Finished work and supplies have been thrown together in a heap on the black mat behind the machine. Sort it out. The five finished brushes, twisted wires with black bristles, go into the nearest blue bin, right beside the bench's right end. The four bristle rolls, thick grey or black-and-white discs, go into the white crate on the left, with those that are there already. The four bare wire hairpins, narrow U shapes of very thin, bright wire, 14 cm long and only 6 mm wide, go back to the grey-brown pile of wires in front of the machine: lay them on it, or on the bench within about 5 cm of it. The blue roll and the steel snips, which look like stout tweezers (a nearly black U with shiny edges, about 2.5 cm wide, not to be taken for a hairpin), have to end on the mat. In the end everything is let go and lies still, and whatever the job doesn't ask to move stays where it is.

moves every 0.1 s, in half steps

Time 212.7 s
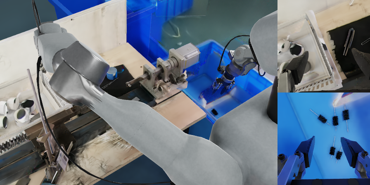C545 R603798541477596516596520521049e670675474 L425716494483588545596505526074e471616378

R455400543518482503505e504452507
R456402544518480501507
R457404542516480502505
R453402543516482502506
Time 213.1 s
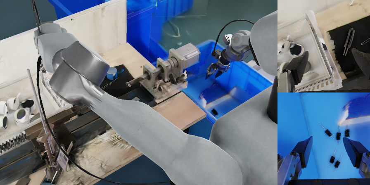C545 R594778550473593524592517536056e671667475 L425716494483588545596505526074e471616378

R456400546516482502500
R454400545516482502507
R456400546518482503505e491458510
R454400545518482503507e487452511
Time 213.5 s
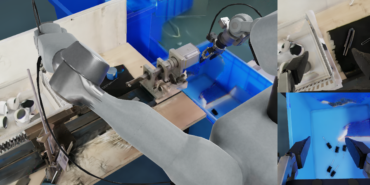C545 R586758559468589531586513550063e670661476 L425716494483588545596505526074e471616378

R456400546516482501505
R456402544516482501507
R459400549518482501505
R460402547516482501507
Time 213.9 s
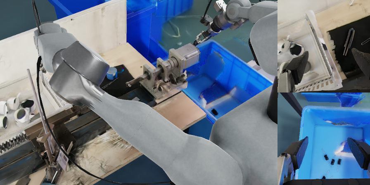C545 R576739568462585537578507563071e666651479 L425716494483588545596505526074e471616378

R462402547516482501505
R481442530510490501500
R499482512
R504504499
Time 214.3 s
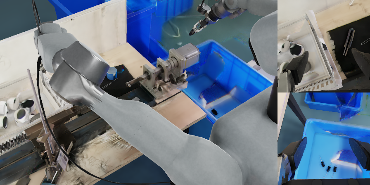C545 R572729573459583539574504568074e663646480 L425716494483588545596505526074e471616378

hold
hold
L502504509502502501500e501504504
L508514529506510502500e500516515
L522528554510522501500e498532529
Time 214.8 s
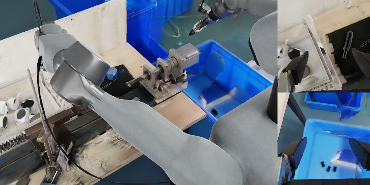C545 R572729573459583539574504568074e663646480 L427717498485586549598505521074e471619380

L539544569513532499500e497550539
L552558573513540499500e498562545
L568570567511546497500e501572548
L583582551509550496500e503576547
